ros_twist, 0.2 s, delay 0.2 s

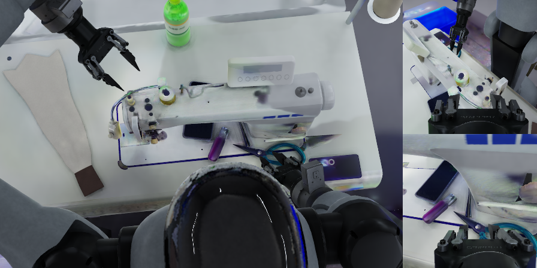R 228 -165 64, 62 27 -74, 24 -96 -16, 35. L 382 147 301, -44 -51 -74, -75 66 -1, 55. Camera -5 31 1259, 25 -3 -97, -10 -99 0

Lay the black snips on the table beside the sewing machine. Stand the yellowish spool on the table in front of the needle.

right_twist: {linear: {x: -0.001, y: 0.027, z: -0.006}, angular: {x: 0.00, y: 0.00, z: -0.07}}
right_gripper: {position: 0.035}
left_twist: {linear: {x: 0.005, y: -0.033, z: -0.005}, angular: {x: 0.00, y: 0.00, z: -0.14}}
left_gripper: {position: 0.053}
